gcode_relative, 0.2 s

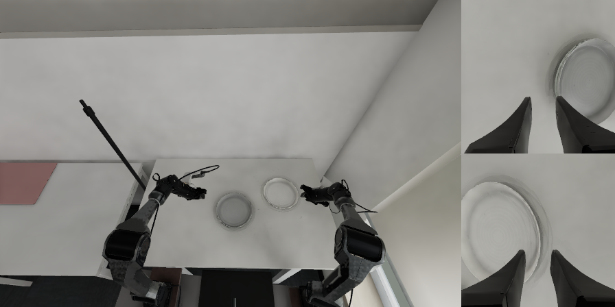R 394 -346 85, 38 24 -89, -44 -80 -40, 23. L 370 167 118, 21 -40 -89, -9 -92 39, 22. Camera -41 -6 921, 65 3 -76, 3 -100 -2

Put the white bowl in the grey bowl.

T1 G91 G1 X0.0 Y0.0 Z0.0 A0.0 B0.0 C0.0 S21.6
T2 G91 G1 X0.2 Y0.9 Z0.9 A0.0 B0.0 C0.0 S22.2
